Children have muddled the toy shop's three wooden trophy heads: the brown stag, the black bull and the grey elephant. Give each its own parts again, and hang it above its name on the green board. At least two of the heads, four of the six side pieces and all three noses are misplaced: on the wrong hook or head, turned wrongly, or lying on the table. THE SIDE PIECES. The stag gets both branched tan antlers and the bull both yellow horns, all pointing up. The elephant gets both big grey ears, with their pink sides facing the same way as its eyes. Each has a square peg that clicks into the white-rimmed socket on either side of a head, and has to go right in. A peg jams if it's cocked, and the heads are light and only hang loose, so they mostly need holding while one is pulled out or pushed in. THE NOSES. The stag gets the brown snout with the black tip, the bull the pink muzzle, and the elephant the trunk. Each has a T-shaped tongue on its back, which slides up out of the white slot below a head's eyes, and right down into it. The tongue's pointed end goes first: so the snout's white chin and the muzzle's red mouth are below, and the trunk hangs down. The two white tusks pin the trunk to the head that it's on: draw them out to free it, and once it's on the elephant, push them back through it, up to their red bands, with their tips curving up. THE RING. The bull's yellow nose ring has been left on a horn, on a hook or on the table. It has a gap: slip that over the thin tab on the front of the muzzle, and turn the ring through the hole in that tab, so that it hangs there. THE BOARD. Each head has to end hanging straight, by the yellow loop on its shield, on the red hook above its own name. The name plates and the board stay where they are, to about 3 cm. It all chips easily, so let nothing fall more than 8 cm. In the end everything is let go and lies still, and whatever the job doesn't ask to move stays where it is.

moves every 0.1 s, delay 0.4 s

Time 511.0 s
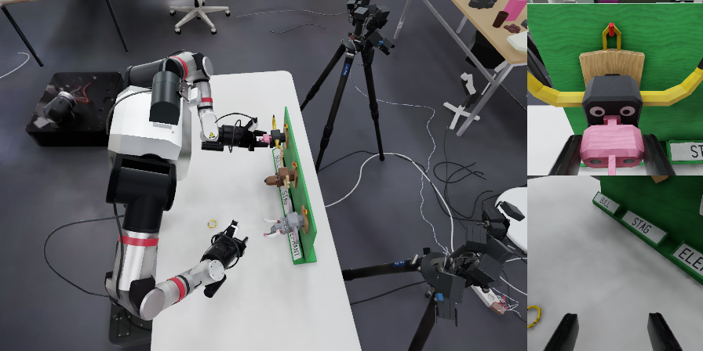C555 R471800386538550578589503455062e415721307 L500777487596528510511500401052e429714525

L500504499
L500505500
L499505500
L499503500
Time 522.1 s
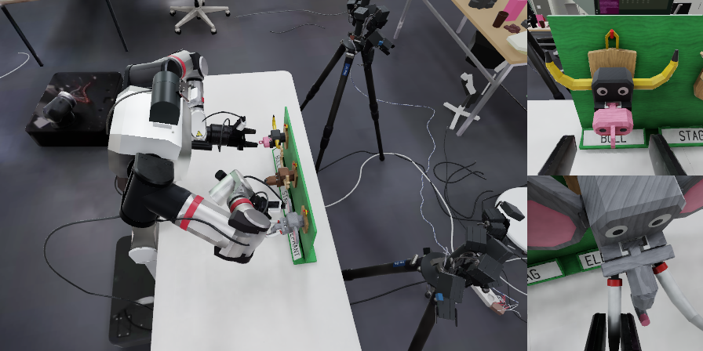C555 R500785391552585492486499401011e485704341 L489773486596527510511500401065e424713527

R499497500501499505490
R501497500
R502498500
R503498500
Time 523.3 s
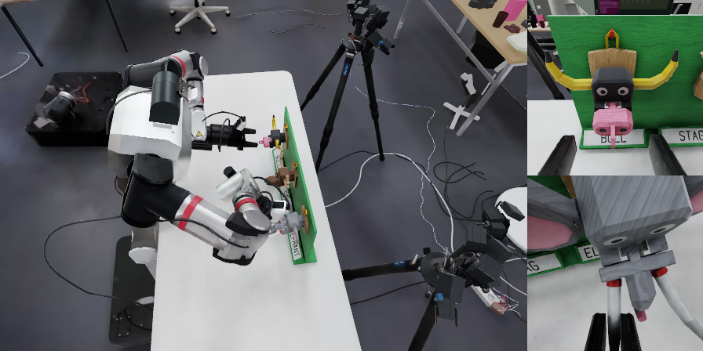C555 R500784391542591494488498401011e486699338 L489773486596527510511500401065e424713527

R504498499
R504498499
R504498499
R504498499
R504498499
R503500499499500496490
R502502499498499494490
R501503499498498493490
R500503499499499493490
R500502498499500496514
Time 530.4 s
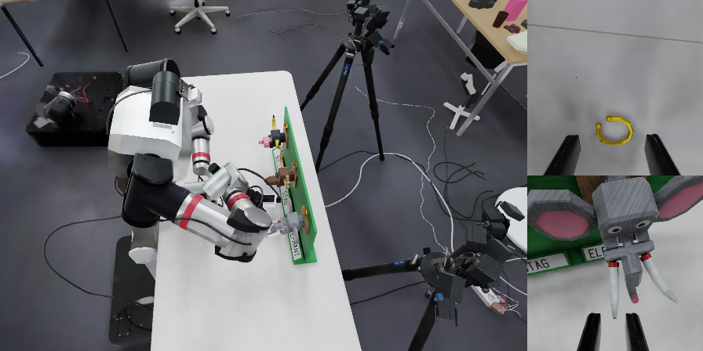C555 R495775392550586493490497401020e486700340 L440821410500600500598500521058e430743473

L500503500
L499504499
L499504499
L499502499e506498500
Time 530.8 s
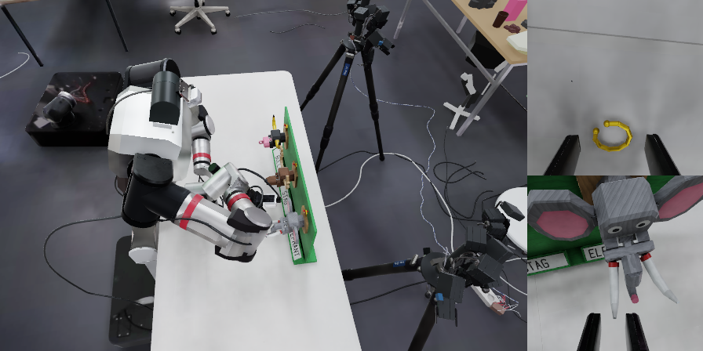C555 R495775392550586493490497401020e486700340 L441822411500600500598500521058e431743473

L499502500e507498501
L501503501
L501503501
L500502500
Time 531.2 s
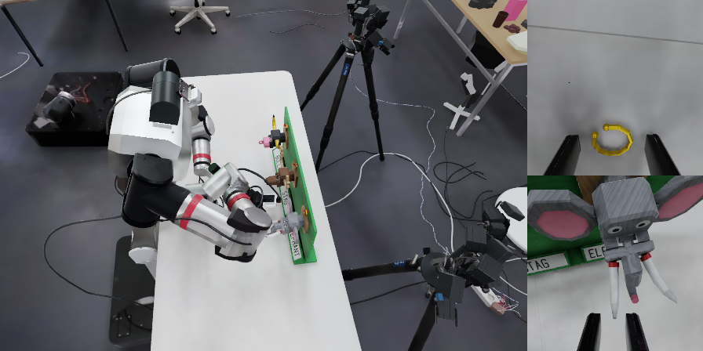C555 R495775392550586493490497401020e486700340 L440823411500600500598500521058e431743473

L500502500
hold
L500502500
L500502499
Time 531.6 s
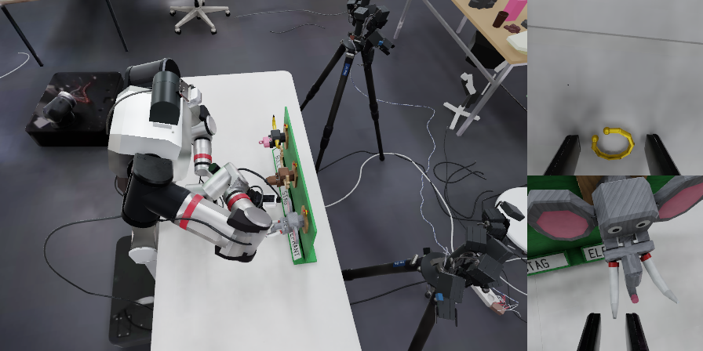C555 R495775392550586493490497401020e486700340 L440824411500600500598500521058e433743473

L499502499
hold
L500500500
hold
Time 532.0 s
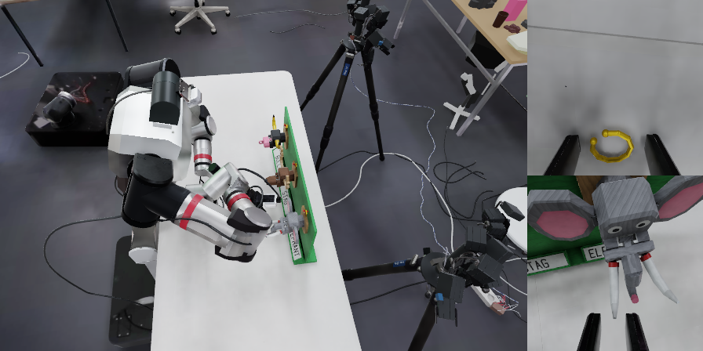C555 R495775392550586493490497401020e486700340 L441825411500600500598500521058e433743472

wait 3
L499500500
L499500500500500500460
L499500500500500500460
L499500500500500500460
L500500500500500500461
L500500500500500500461
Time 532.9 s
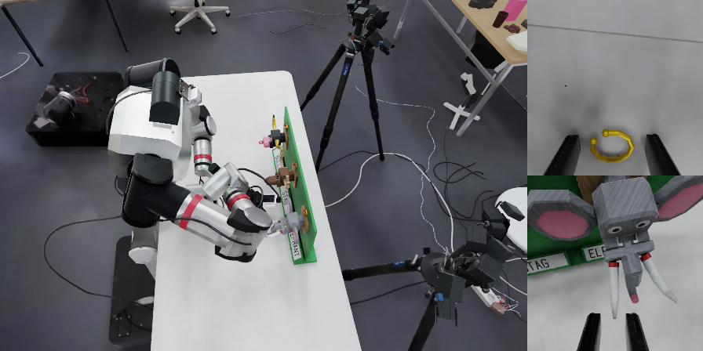C555 R495775392550586493490497401020e486700340 L441825411500600500598500521051e433743472

L500500500500500500461
L500496500
L500493500
L500491500
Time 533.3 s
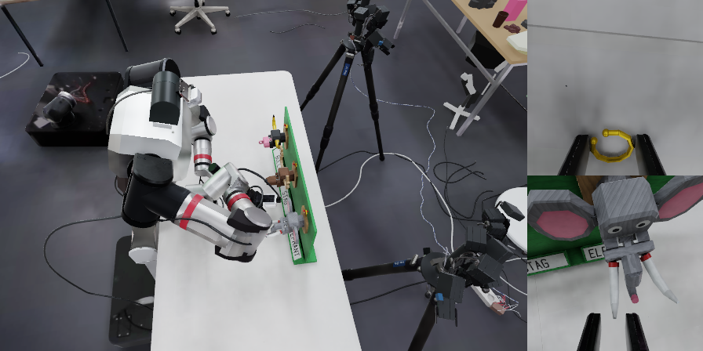C555 R495775392550586493490497401020e486700340 L440825411500600500598500521040e433743472

L501491500
L502476500
L502460500
L502474498
L502494499e508497501
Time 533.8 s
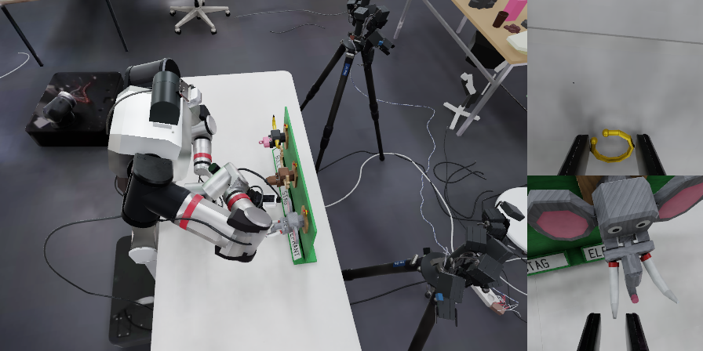C555 R495775392550586493490497401020e486700340 L440822411500600500598500521040e433743473

Le507497501
L502500501
hold
hold
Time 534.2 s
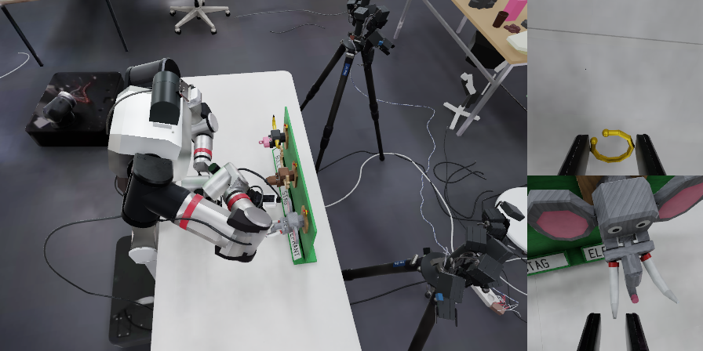C555 R495775392550586493490497401020e486700340 L440812410500600500598500521040e435742475

hold
L502500501e500500501
L505502505501503498490e500500503
L510504511502506495490e500499507
L514506517503509493490e500499511
L518507522504512492490e499498514
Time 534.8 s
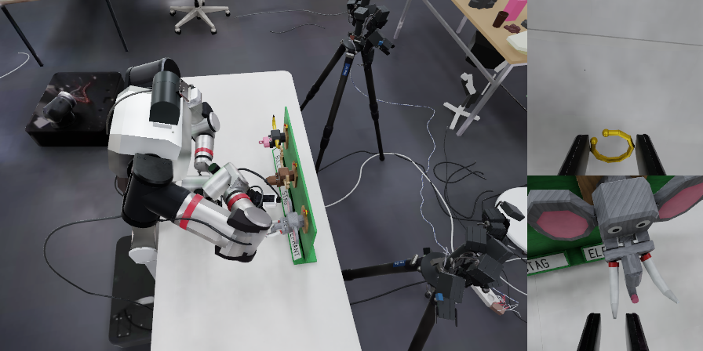C555 R495775392550586493490497401020e486700340 L440812411500600500598500521040e436741476

L521507526505514491490e498498517
L523507531506517490490e498497519
L525506535508519489490e498496522
L527504538511521489490e497495522
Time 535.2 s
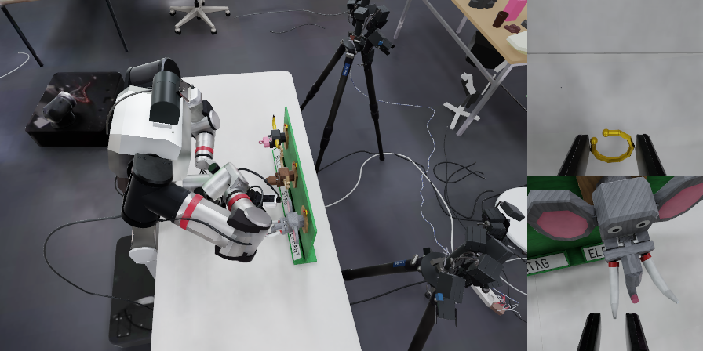C555 R495775392550586493490497401020e486700340 L446814416508600503599491510040e436741479

L528501540512523489490e496494523
L528499542514524488490e496493526
L527496544517525488490e495491525
L526492543518526489490e495490526
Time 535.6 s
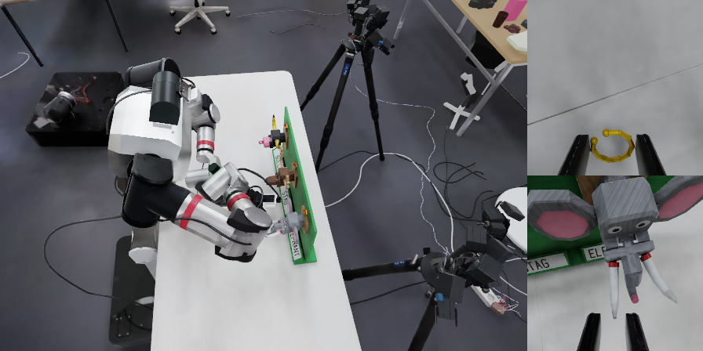C555 R495775392550586493490497401020e486700340 L457816429526596509595476481040e436739487

L525489543520527490490e495488527
L523487542522527490490e494488526
L521484539523526491490e493487525
L519482537524525492490e493486524
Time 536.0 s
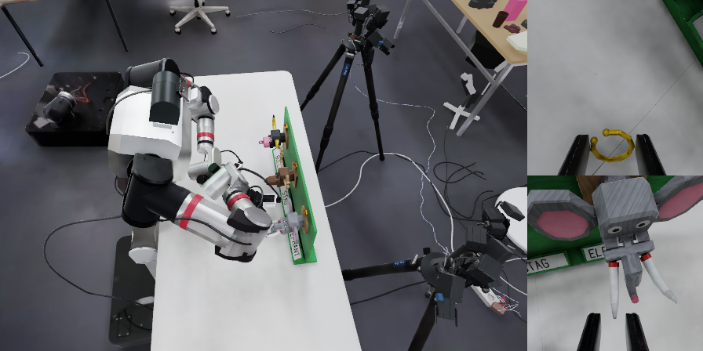C555 R495775392550586493490497401020e486700340 L470815447548587516575470441040e434736497

L517481534524524492490e494485523
L513480532524523493490e494484522
L510480528524522494490e493484520
L509480524524520495490e493485518
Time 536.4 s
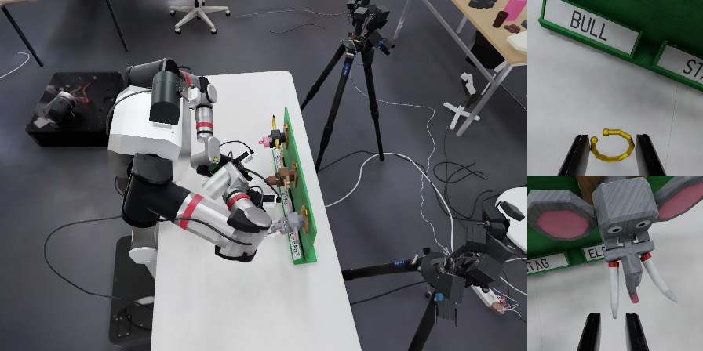C555 R495775392550586493490498401020e486700340 L481808464567572519540487409040e432731508

L507481520522518495490e494486515
L505482517520516495490e495487514
L502484515519514496490e495488512
L502487511516512497490e496490510
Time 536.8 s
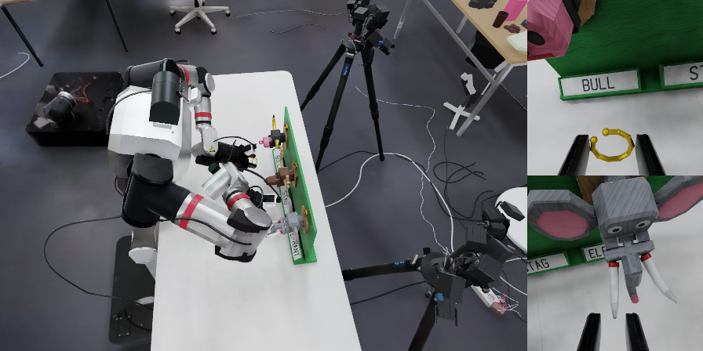C555 R495775392550586493490498401020e486700340 L487799477581557517507520402040e430724517

L501490508512509498490e496492508
L500492505509506499490e497494505
L499496503505503499490e498497503
Le499499501
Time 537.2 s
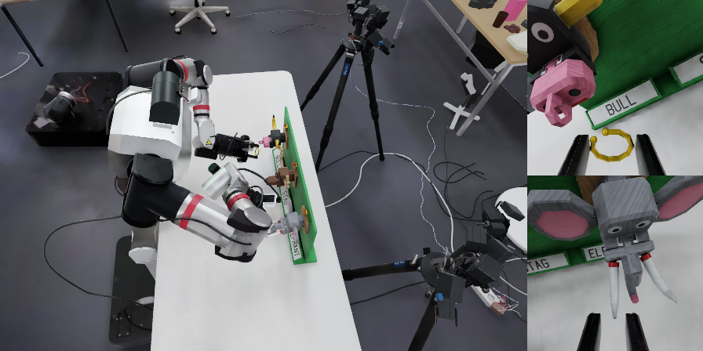C555 R495775392550586493490498401020e486700340 L490792484588546513487549413040e428719522

hold
hold
hold
hold
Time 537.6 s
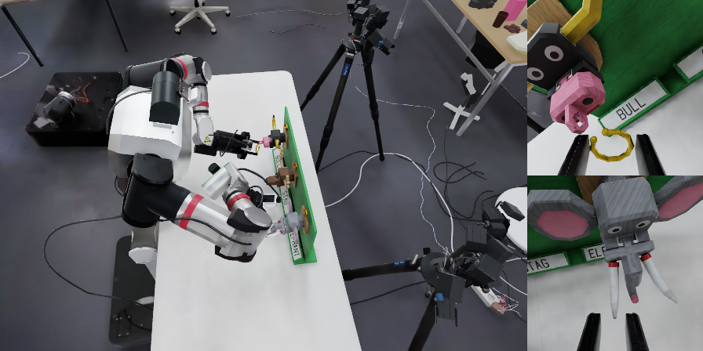C555 R495775392550586493490498401020e486700340 L490789486590543511482558421040e427717524

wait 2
L502496501500501499490
L504493501499501498490
L503495500
L502498499
L502497499
L503495499
L504494499
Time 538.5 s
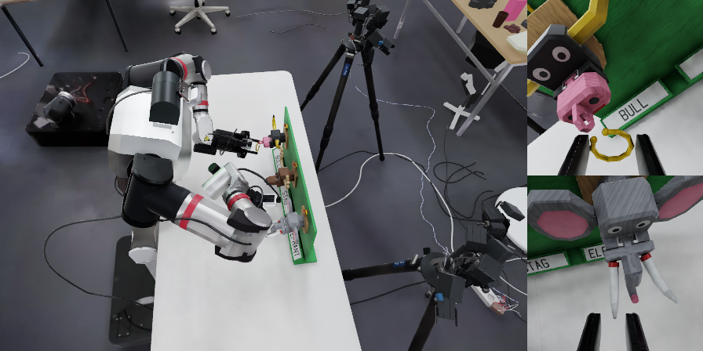C555 R495775392550586493490498401020e486700340 L490788486590541510482558420040e427716525

L504494500
L504495500
L504495500
L504494500
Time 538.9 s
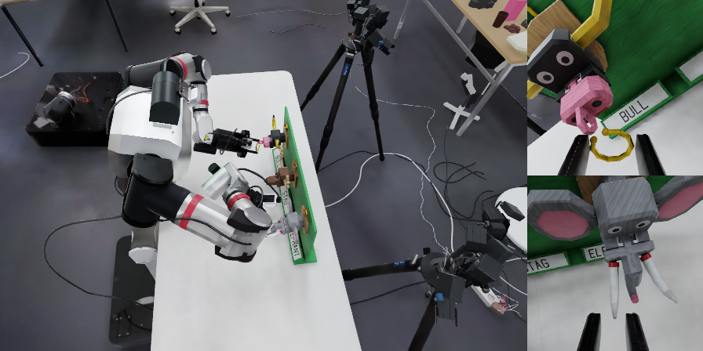C555 R495775392550586493490498401020e486700340 L491787486591541510482558420040e427715525

L504494500
L503496499
L502498499
L502499500
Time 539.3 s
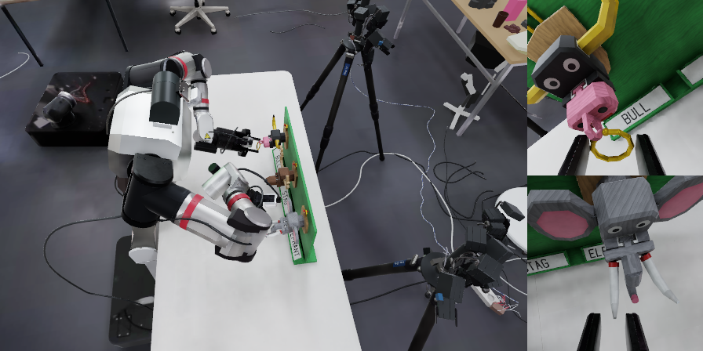C555 R495775392550586493490498401020e486700340 L491785486591541510482558420040e427714526

L502499500
L502499500
hold
hold
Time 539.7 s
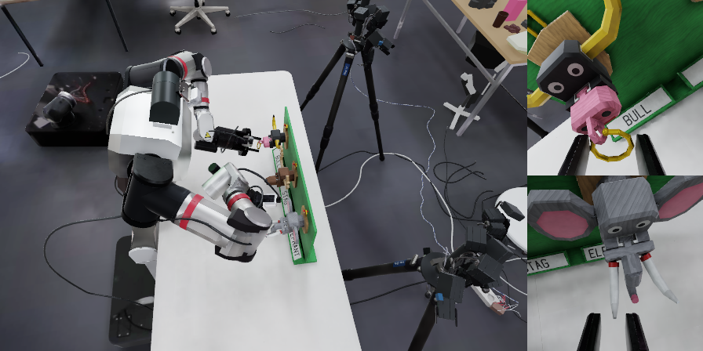C555 R495775392550586493490498401020e486700340 L492784486591541510482558420040e427713526

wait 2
L500500500498499500490e500499500
L500500500491497499490e500499501
L500500499483494498490e500498501
L500499500478492498490e500498501
L499500500478491498490e500498502
L500500500482493498490e500499501
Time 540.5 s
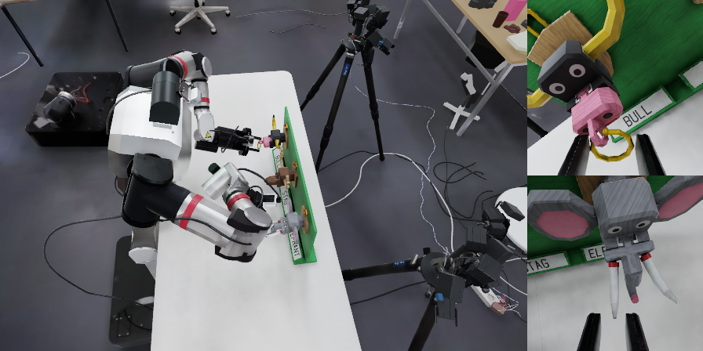C555 R495775392550586493490498401020e486700340 L492784486591541510484555418040e428713526

L500500499488496499490e500499500
L499500500495498499490e500500500
hold
hold
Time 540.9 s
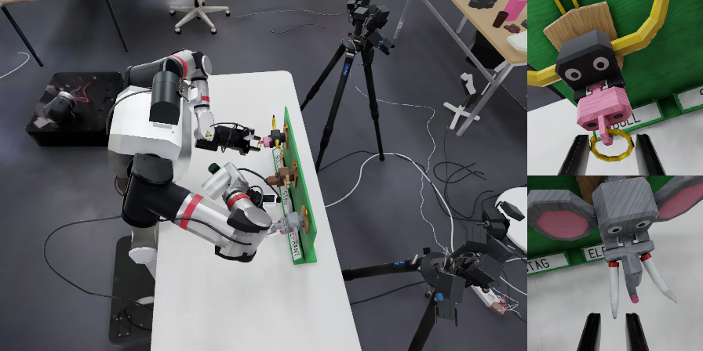C555 R495775392550586493490498401020e486700340 L492784486591542508496528404040e428712527

hold
hold
Le500500500
L500500499496498500490e500500500
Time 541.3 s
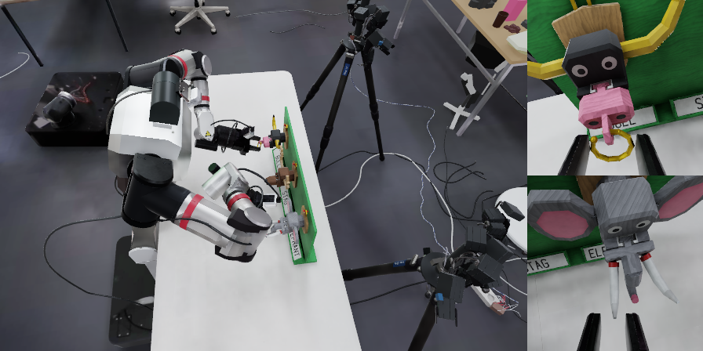C555 R495775392550586493490498401020e486700340 L492784486591541507499520402040e428712527

L500500499492496499490e500500500
L500500500488495498490e500500500
L500500500485494498490e500500500
L500500501484493498490e499500500
L500500501482492497490e499501500
L500501501480491497490e499501500
L499501500479491498490e499501500
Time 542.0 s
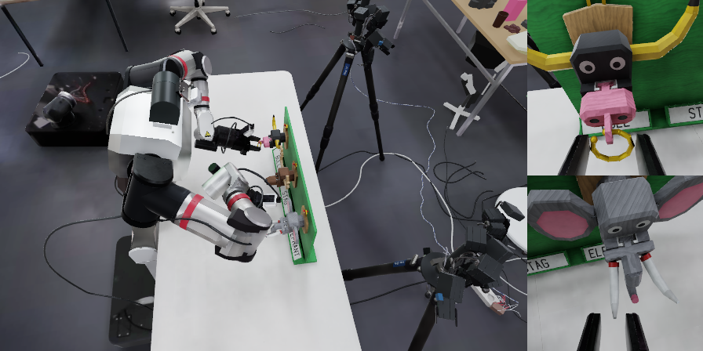C555 R495775392550586493490498401020e486700340 L492784486591541507505505400040e428712527

L499501500479492497490e498501500
L499501500479492497490e498501500
L499501501479492498490e499501500
L499501500480492498490e499501500
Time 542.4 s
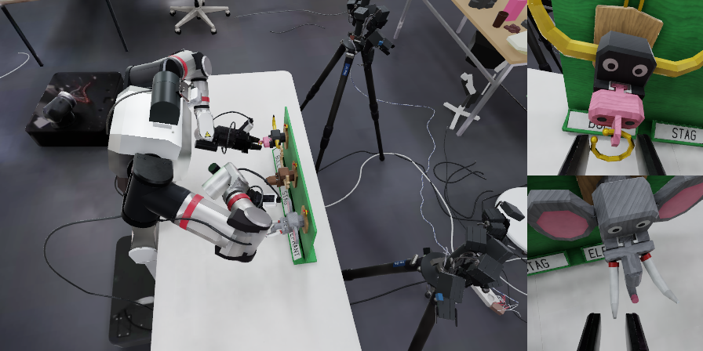C555 R495775392550586493490498401020e486700340 L493783486592539507518476405040e428713527

L499501501483493498490e499501500
L498501500485494498490e499501500
L498501500487495499490e499501500
L498501500491496499490e499501500
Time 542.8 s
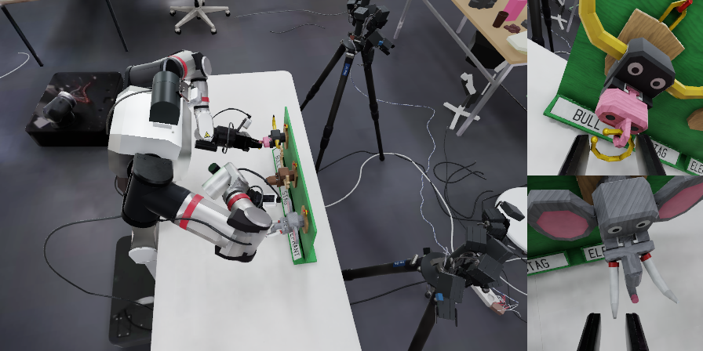C555 R495775392550586493490498401020e486700340 L493783486593537506527446420040e427713527

L499501501495498499490e499500500
Le499500500
hold
hold
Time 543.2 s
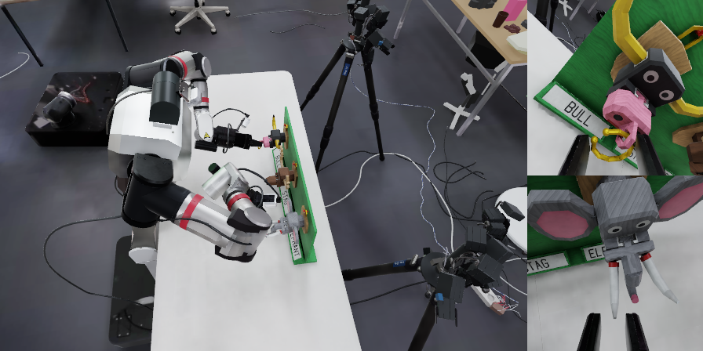C555 R495775392550586493490498401020e486700340 L493783486593536506532430437040e427713526

hold
hold
hold
L499500500500500501514
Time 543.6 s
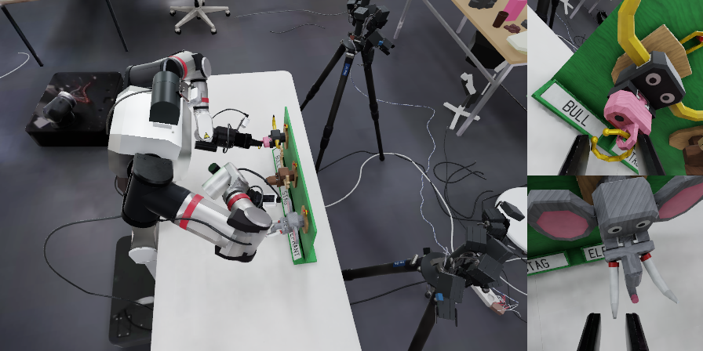C555 R495775392550586493490498401020e486700340 L493783486593536506532427439040e427713526

L500500500500500501512
L500500500500500500510
hold
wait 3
L491494499
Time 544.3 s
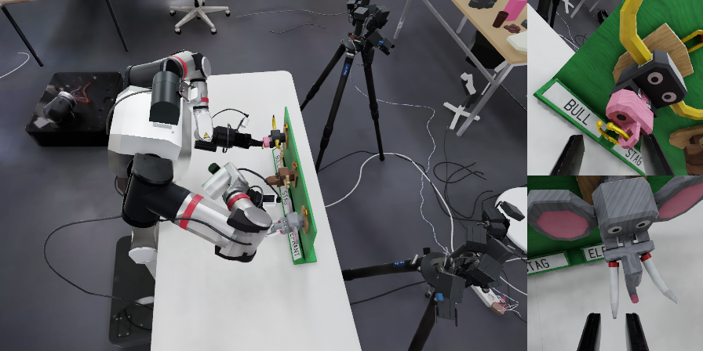C555 R495775392550586493490498401020e486700340 L492784486593536506532428439050e427713526

L481488498
L476487499
L476487499
L486493499
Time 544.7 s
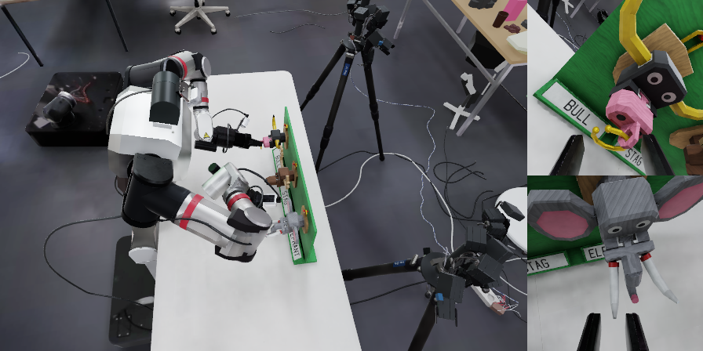C555 R495775392550586493490498401020e486700340 L492783486593536506532427439051e426713527

L496499500
hold
hold
hold
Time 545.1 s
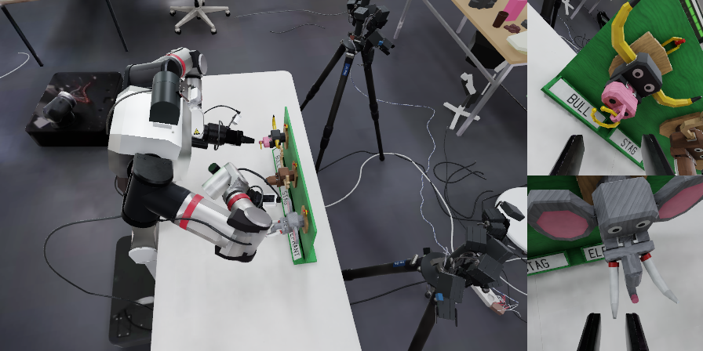C555 R495775392550586493490498401020e486700340 L484778485593536506532427439051e423711529

hold
hold
hold
hold
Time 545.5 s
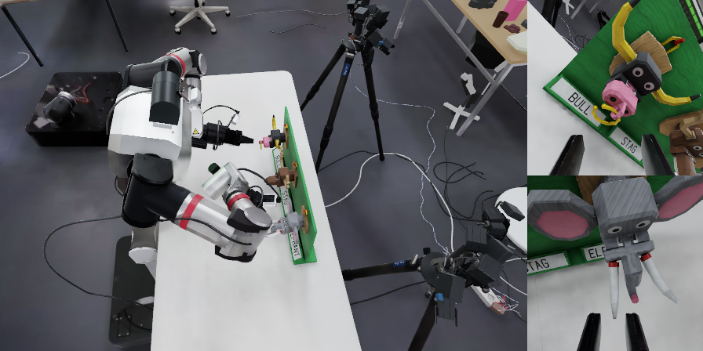C555 R495775392550586493490498401020e486700340 L483778485593536506532427439051e423710529

hold
hold
hold
hold
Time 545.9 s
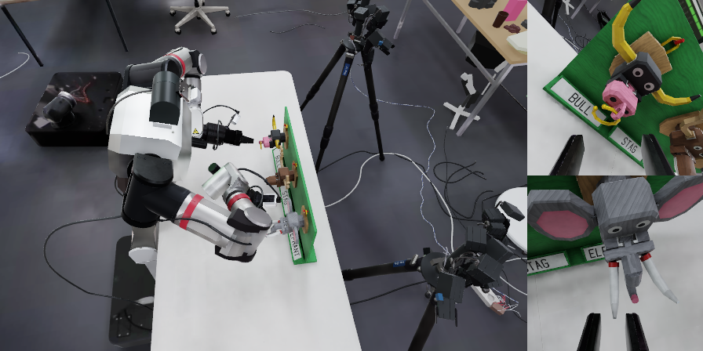C555 R495775392550586493490498401020e486700340 L483777485593536506532427439051e423710529

hold
hold
hold
hold
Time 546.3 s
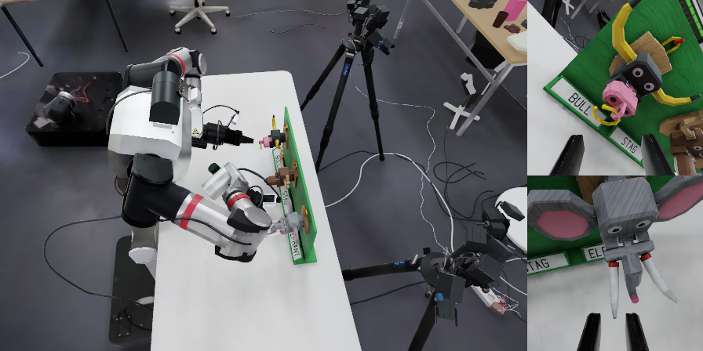C555 R495775392550586493490498401020e486700340 L483777485593536506532427439051e423710529

done
